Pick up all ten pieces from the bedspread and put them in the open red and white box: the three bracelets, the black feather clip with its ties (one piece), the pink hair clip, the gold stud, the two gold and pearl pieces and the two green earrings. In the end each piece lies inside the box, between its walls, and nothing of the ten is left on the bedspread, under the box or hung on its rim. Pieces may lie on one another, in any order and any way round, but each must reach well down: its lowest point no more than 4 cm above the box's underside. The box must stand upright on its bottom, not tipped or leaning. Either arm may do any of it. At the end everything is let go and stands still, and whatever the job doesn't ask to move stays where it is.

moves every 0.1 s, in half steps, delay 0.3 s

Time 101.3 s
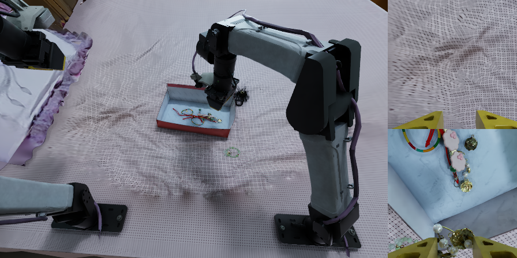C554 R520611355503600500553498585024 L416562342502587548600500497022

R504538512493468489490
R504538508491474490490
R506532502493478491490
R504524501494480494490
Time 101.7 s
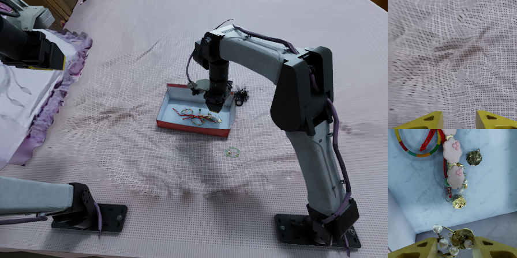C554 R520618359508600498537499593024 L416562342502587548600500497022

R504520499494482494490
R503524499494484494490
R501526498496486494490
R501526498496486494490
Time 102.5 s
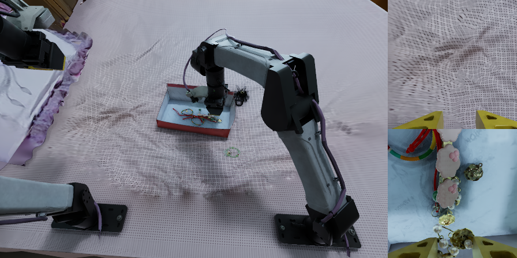C554 R521624361514599497521500598024 L416562342502587548600500497022

R498508495
R498508495
R499508496
R499506496
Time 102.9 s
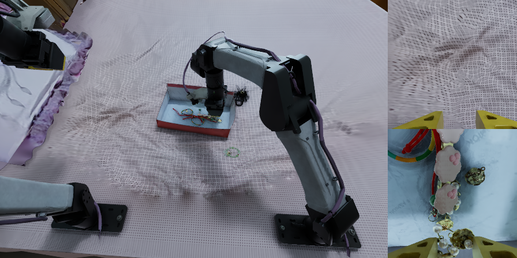C554 R521626361515599497519501598023 L416562342502587548600500497022

R501504496
hold
hold
hold
R501498498498500499520
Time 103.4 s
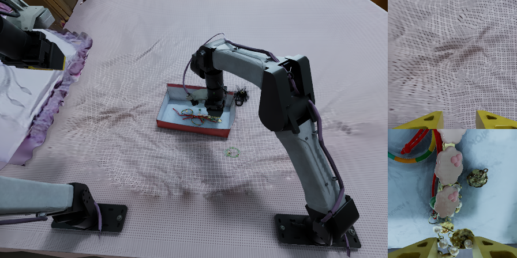C554 R521627361515599496518501598023 L416562342502587548600500497022

R501498498498500499520
R501472498504486499518
R501446498508472501500
R501416496513460500500
R501388492519452501500
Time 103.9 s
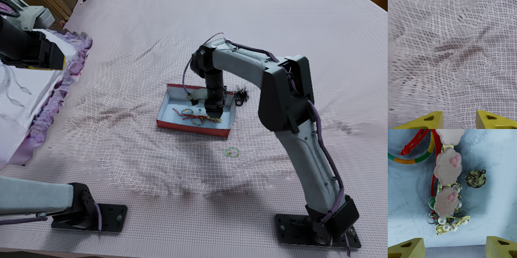C554 R521627362515599496518501598042 L416562342502587548600500497022

R505366481522448499500
R508364471520446499500
R517380453515444493500
R524398441510444489500
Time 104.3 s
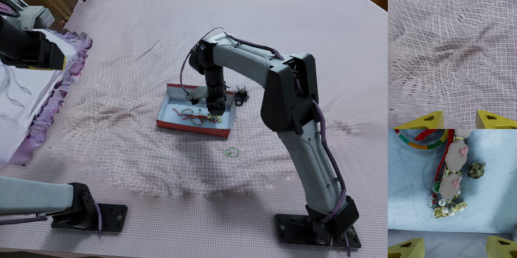C554 R521620362516599503500497600042 L416562342502587548600500497022

R530426424505446485500
R528440419505446487500
R523458438505460491500
R519474443509460493508
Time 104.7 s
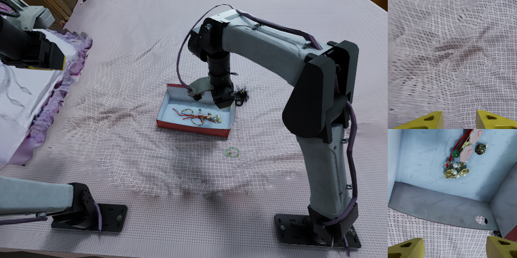C554 R522603355517598514473491596042 L416562342502587548600500497022

R517488442510460495508
R516494450510466495500
R511502453511464498506
R509514457513460498506
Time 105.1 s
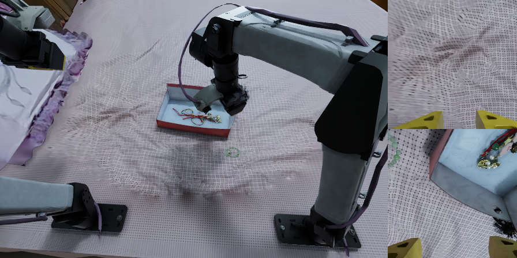C554 R526599343521597516452496588048 L416562342502587548600500497022

R509516463510468497500
R504524465509464499507
R501534473511460500507
R505532474511466500500
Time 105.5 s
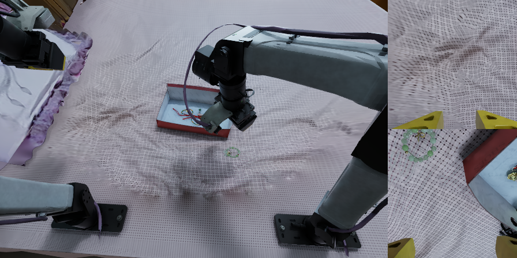C554 R530603332523596519436500577056 L416562342502587548600500497022

R500532483511466500505
R493530495511470504505
R495534496510470502500
R495526496509474503500
